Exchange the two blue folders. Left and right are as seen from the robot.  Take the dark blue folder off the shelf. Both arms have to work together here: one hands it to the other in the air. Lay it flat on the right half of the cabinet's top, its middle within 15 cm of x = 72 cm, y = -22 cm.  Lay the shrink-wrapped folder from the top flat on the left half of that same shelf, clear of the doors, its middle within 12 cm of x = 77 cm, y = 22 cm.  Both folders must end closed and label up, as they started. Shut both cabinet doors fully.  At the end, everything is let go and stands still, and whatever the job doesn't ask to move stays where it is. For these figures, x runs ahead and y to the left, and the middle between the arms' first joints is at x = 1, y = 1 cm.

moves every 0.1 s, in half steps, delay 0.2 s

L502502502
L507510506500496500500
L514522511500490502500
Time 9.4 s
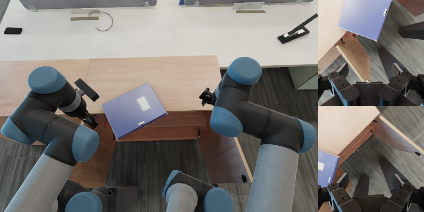C567 R559669316500600503575502434085 L435673310500600500575500434085

L521536517502484502500
L528548523502480502500
L535560526502476502500
L541570526501472504500
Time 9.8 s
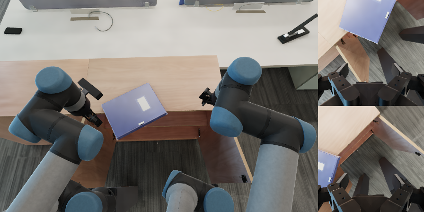C567 R559669316500600503575502434085 L438677313500600501580501441085

L546578524501468504500
L549586521503466505500
L551592519503464503500
L552596514503462503500
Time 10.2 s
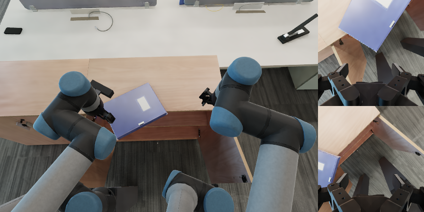C567 R559669316500600503575502434085 L445688317498600503589503455085

L552598507503460503500
L551600501505458503500
L548600496505458503500
L545598490508458502500
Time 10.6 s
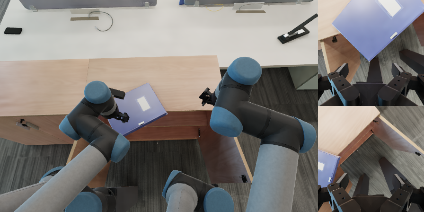C567 R559669316500600503575502434085 L456706320495600505598506481085

L540594484506458501500
L535590479508458500500
L530584476506460499500
L524580473508462500500
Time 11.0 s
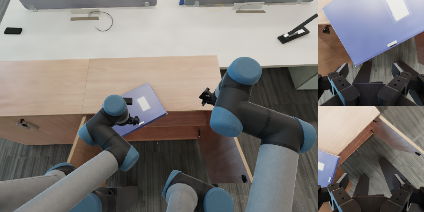C567 R559669316500600503575502434085 L463721319494599509600506505085

L521572472506464499500
L517566471506466499500
L512556472507470497500
L506550473506474499500
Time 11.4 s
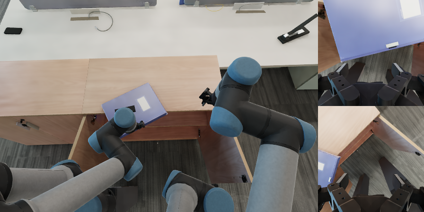C567 R559669316500600503575502434085 L469734315493599512596504529085

L503540476504478499500
L500532480502482498500
L500524484502486498500
L496518489502492500500
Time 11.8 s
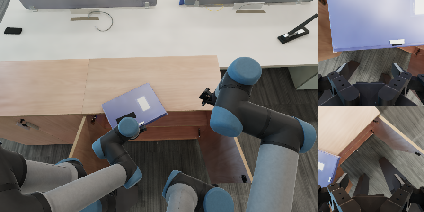C567 R559669316500600503575502434085 L471742311492599515590501544085

L495510493
L495506495
L495504495
L495504495
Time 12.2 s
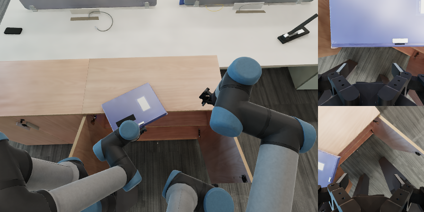C567 R559669316500600503575502434085 L471744310492598516588499548085

L495504497
L497502497
hold
hold
hold
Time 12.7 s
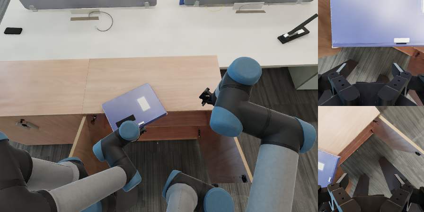C567 R559669316500600503575502434085 L471744310492598515588500548085

hold
L500512502
L497524505
L497524505
L497524505
L497526505
L494532507
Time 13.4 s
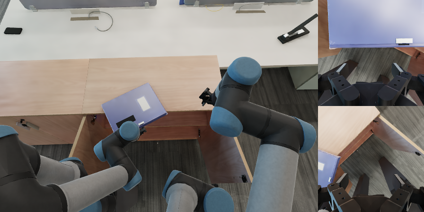C567 R559669316500600503575502434085 L470748310492598516588500548085

L495528505
L492526508498498500500
L491526514
L487526520
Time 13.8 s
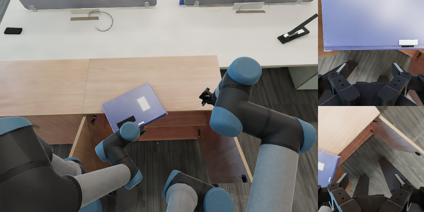C567 R559669316500600503575502434085 L470752311492598516588500548085

L493520515
L488510516500504500500
L484504519500508500500
L478500526500510500500
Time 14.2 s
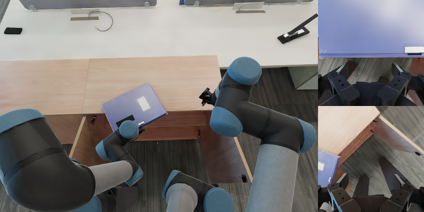C567 R559669316500600503575502434085 L468756314492599515587500548085

L481500522500508500500
L481500522500510500500
L479500520500512500500
L476500523500514498500
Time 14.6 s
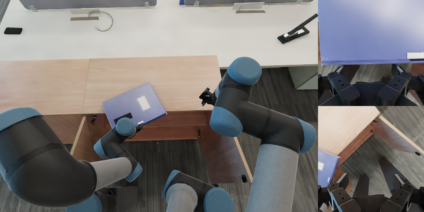C567 R559669316500600503575502434085 L464757317492599515590501543085

L479500520500512498500
L479500522500512498500
L479498522500512500500
L478498526500514500500
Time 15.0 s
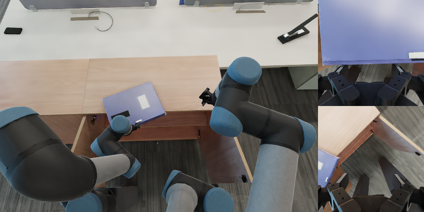C567 R559669316500600503575502434085 L460757321494599516593500536085

L481500522500514500500
L480500524500514500500
L480500524500514500500
L479498528500514500500
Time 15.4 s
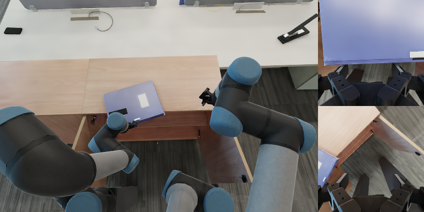C567 R559669316500600503575502434085 L455756324495599516596501528085

L483500523500512500500
L482500525500512498500
L482500525500512498500
L481500531500514498500
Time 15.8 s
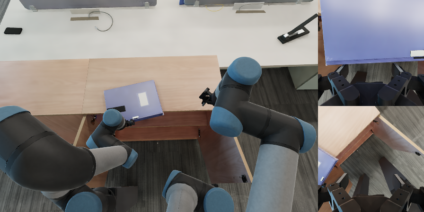C567 R559669316500600503575502434085 L452756328496599517598501520085

L484500527500512500500
L484500527500512500500
L486498526500512500500
L486498526500512500500
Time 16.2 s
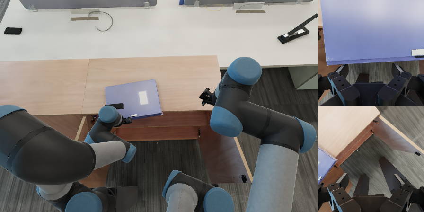C567 R559669316500600503575502434085 L448756333498599517599500512085

L487498522500512500500
L488500518500510500500
L493488494500506500500
L497474475500504500500
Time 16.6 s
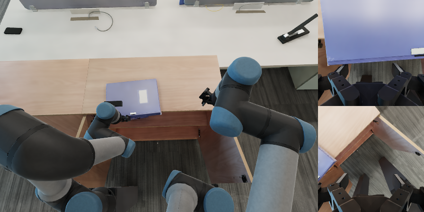C567 R559669316500600503575502434085 L446756336499599517600500504085

L500468463
L501472469
L502486482
L501492494
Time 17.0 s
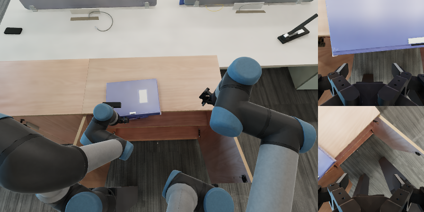C567 R559669316500600503575502434085 L445752332499599517600501501085

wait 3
L504502501500498500500
L510512500500494500500
L518526500500490500500
L526544495500484500500
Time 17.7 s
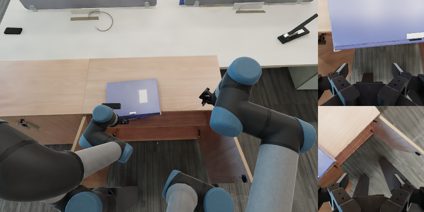C567 R559669316500600503575502434085 L446751331499599517600501503085

L533558491498480502500
L538570486500474502500
L541578482499470504500
L542586477502468502500
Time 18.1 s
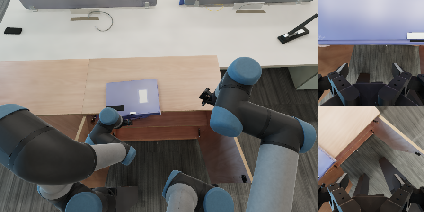C567 R559669316500600503575502434085 L450759330497599517599501513085

L540590468501466504500
L537590463505464503500
L532588458507464504500
L526586455507464504500
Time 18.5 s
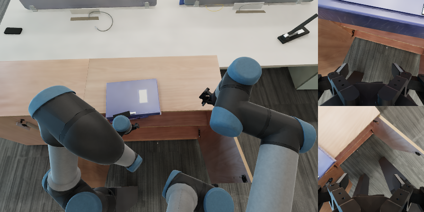C567 R559669316500600503575502434085 L458774326492598517595502533085

L519582453507464504500
L513576452510466502500
L506570454510468500500
L502560455510470500500
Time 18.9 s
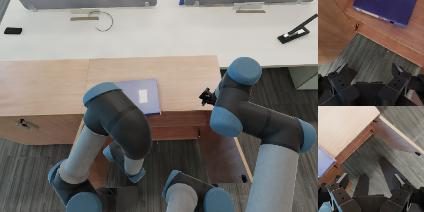C567 R559669316500600503575502434085 L463790317485597520583501556085

L497552460510472500500
L495542466510478500500
L494534472508482500500
L493524478504488501500
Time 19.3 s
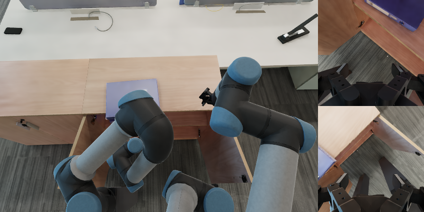C567 R559669316500600503575502434085 L463800310482596524572496569085

L493514486502492500500
L495506493
L497502497
L497502497
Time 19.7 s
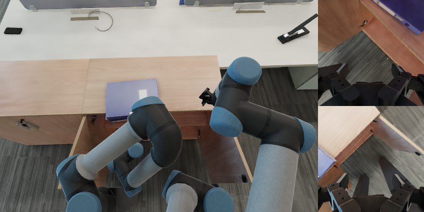C567 R559669316500600503575502434085 L463803307481595525568494573085

L497502497
L497502497
hold
L504508511504496501500
L516522540515486497500
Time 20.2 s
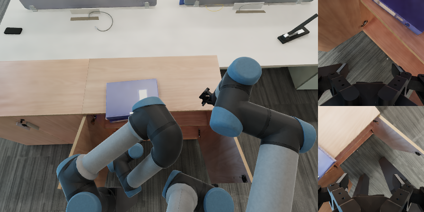C567 R559669316500600503575502434085 L462803307481595525568495573085

L529544582528472492500
L540564624542458487500
L542576655553446481500
L538576672561438477500
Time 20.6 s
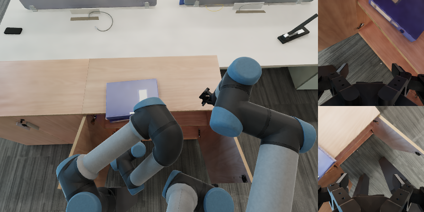C567 R559669316500600503575502434085 L467810319480591536556481581085

L525572675566432472500
L511564670568432470500
L496554655569434468500
L485542634564442469500
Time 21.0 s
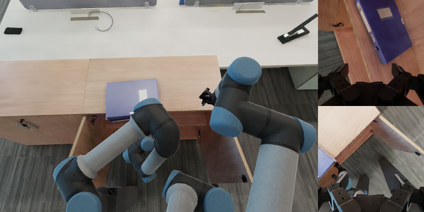C567 R559669316500600503575502434085 L472823350474575560516442580085

L477530605556450471500
L477522577544462477500
L482512545528476486500
L491506521512490492500
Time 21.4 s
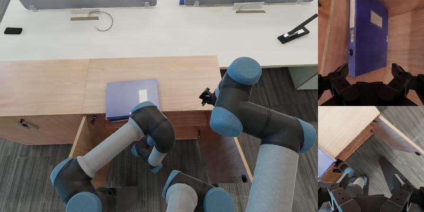C567 R559669316500600503575502434085 L469829371463556574481417553085

L497502505
hold
hold
hold
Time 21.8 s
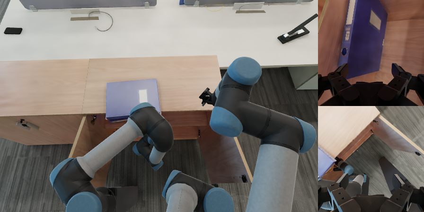C567 R559669316500600503575502434085 L468830373462553576476415547085

L492502507
L486504509
L479506514
L476508515
L479506514
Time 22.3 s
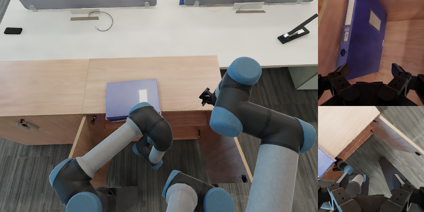C567 R559669316500600503575502434085 L466830375462553576476415547085

L479506514
L477506513
L481508512
L479508512
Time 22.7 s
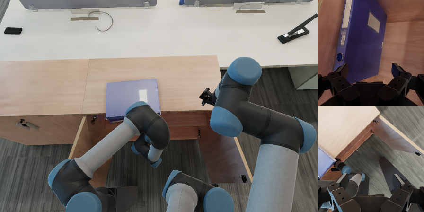C567 R559669316500600503575502434085 L462831377462553576476415547085

L479508514
L479506514
L480506514
L479506514
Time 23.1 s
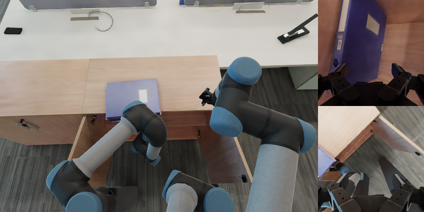C567 R559669316500600503575502434085 L458832379462553576476415547085

L479506512
L479506512
L477508513
L479506514
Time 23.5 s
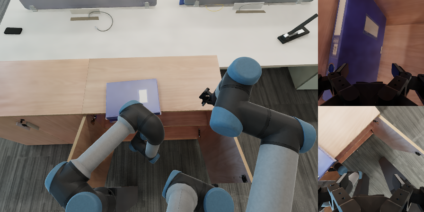C567 R559669316500600503575502434085 L454833382462553576476415547085

L479506514
L479506514
L480508514
L479508512
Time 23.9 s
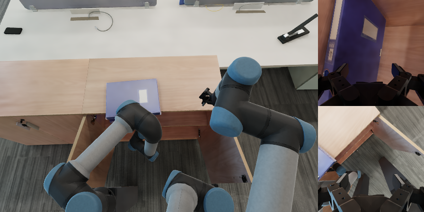C567 R559669316500600503575502434085 L451834384462553576476415547085

L479508514
L479506512
L485512513
L485520511
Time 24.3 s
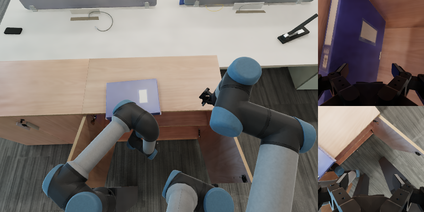C567 R559669316500600503575502434085 L446836387462553575476415547085

L490518508
L495522505
L501524504
L501526504
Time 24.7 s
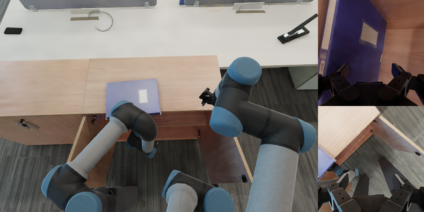C567 R559669316500600503575502434085 L444838388462553576476415547085

L500518492
L500516480
L501512469
L501508466
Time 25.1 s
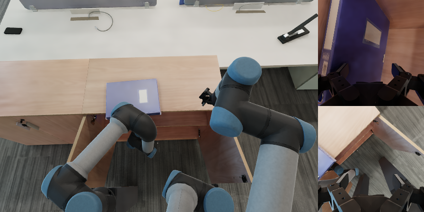C567 R559669316500600503575502434085 L444842388462553576475415547085

L500504471
L501506469
L501506467
L501506469
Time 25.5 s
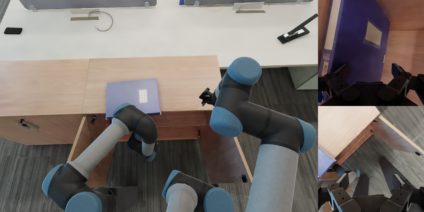C567 R559669316500600503575502434085 L445842383462553576475415547085

L501506469
L501506467
L501506469
L501506469
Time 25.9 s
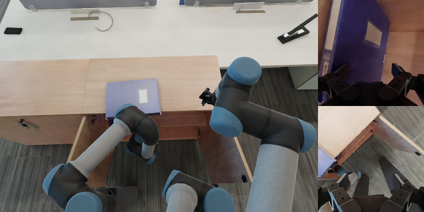C567 R559669316500600503575502434085 L445842378462553576475415546085

L501506467
L501506469
L501506469
L499506467
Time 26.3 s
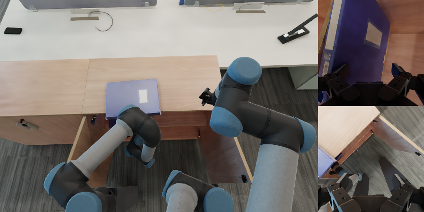C567 R559669316500600503575502434085 L445842373462553576475415546085

L499504467
L499504469
L501506467
L500506471
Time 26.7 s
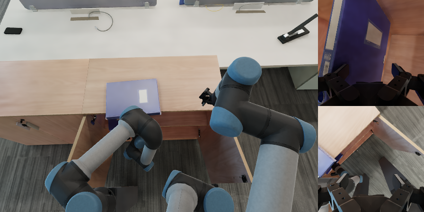C567 R559669316500600503575502434085 L445842369462553576475415547085

L501504469
L501504469
L501504469
L500504473
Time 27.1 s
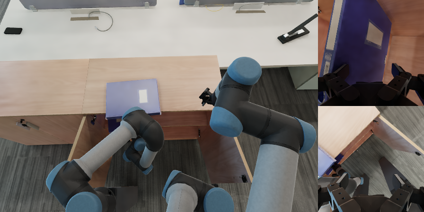C567 R559669316500600503575502434085 L445842364462553576475415547085

L500502473
L500502473
L500502480
L500492482
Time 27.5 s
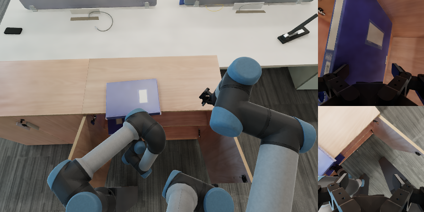C567 R559669316500600503575502434085 L445843360462553576475415547085

L500482480
L502470482
L505464489
L505464495
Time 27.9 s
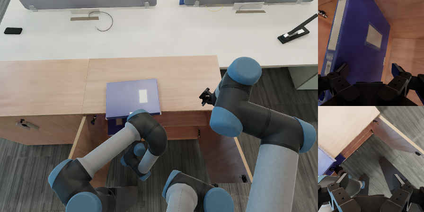C567 R559669316500600503575502434085 L445841357461553575476415547085

L505470497
L506482501
L505490503
L505494503
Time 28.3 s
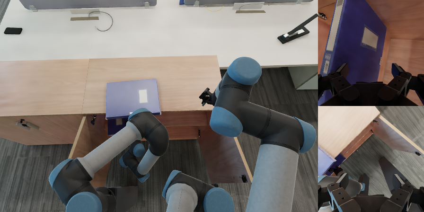C567 R559669316500600503575502434085 L445836355461553575476415548085

L505494503
L505494503
L507494504
L505496503
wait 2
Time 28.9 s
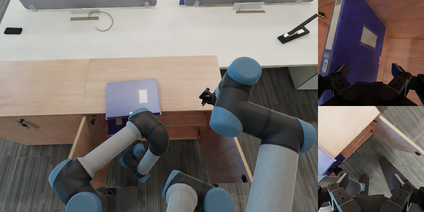C567 R559669316500600503575502434085 L445835355462553575476415547085

hold
R499500504505494497500 L501500496
R496502507509490496500 L502502492496504499500
R495502515518482492500 L505506485493508496500
R494504519521478490500 L506508483491512496500
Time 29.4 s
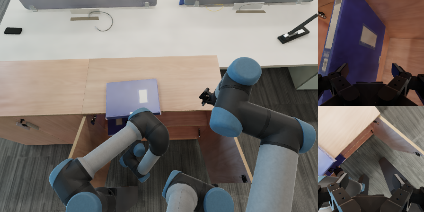C567 R559669317501600504576502435085 L446835355462553576476415547085

R491504523526472485500 L507510479491514496500
R491504523528470486500 L505514477490516498500
R490504525530468484500 L503520476490516498500
R490504526530466484500 L503524476492516498500
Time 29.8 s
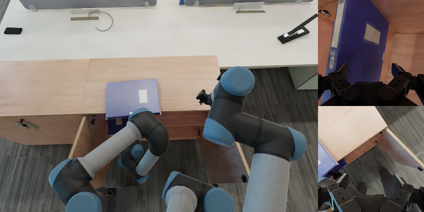C567 R558670320506598518585504447085 L447836353469558575477419553085

R488504526529466482500 L502526480494514499500
R488504526529466482500 L502528482498514500500
R488504526527468481500 L503532486500514500500
R488504526527468481500 L503534486502514500500
